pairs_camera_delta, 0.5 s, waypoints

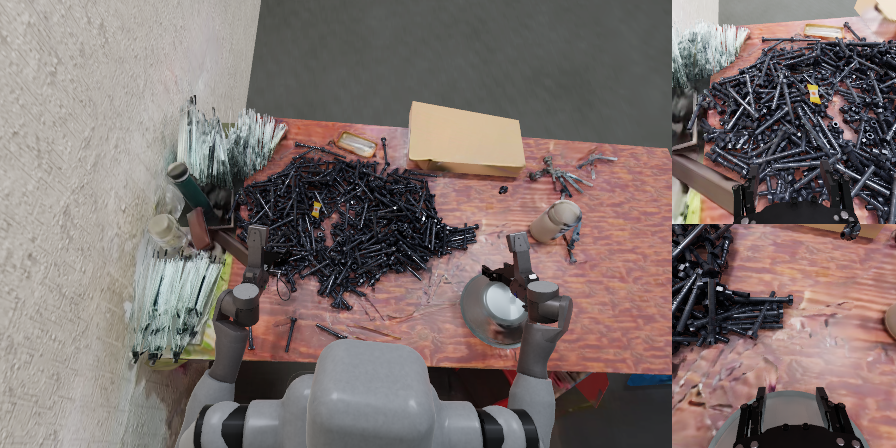R 467 127 1221, -7 -21 98, 99 -13 4, 56. L -173 68 1187, 17 -45 88, 98 14 -12, 70. Camera 1217, -1 -45 -89

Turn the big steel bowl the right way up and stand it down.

R: position x=+2 y=+1 z=-4 rotation rx=-2.9 ry=+0.6 rz=+1.4
